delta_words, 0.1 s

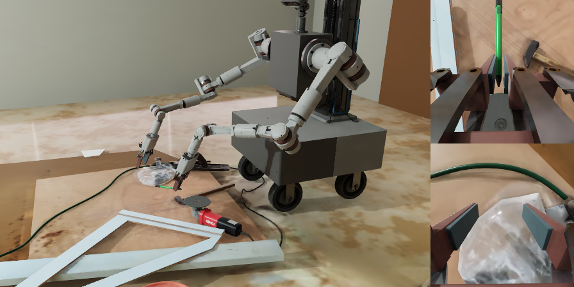R -408 868 2042, -40 91 9, 39 8 92, 61. L -174 805 1634, -37 90 22, 49 -1 87, 9. Camera 937, 0 34 94, 100 0 0

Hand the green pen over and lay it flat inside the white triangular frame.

R open 1 L left 33 up 17 near 66 ccw 2 tipleft 1 close 6
